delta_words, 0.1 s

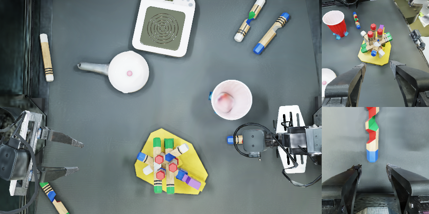R 264 804 -24, 0 100 0, -5 0 100, 37. L -205 605 -59, 84 53 -16, -19 0 -98, 37. Camera 863, -5 100 7, 100 6 0

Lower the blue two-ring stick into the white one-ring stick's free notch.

R down 8 near 3 ccw 1 open 1 L right 0 tipaway 0 open 1
